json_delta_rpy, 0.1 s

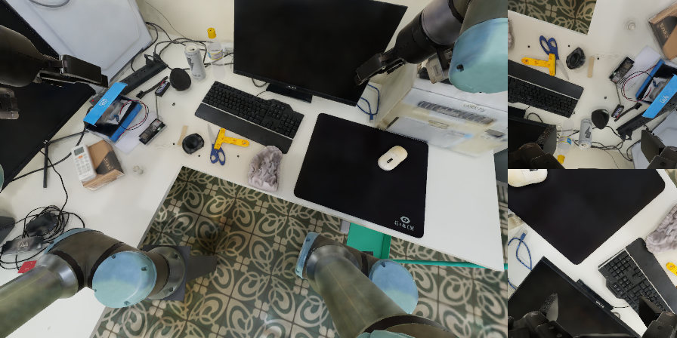R 480 -276 373, 32 14 -94, -44 90 -2, 87. L 372 355 447, 51 -3 -86, 3 100 -2, 88. Camera 60 1 763, 38 2 -92, 3 -100 -1

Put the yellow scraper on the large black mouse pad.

{"right": {"position": {"x": 16.4, "y": 40.3, "z": -30.1}, "rotation": {"roll": -1.4, "pitch": 1.9, "yaw": 6.1}}}
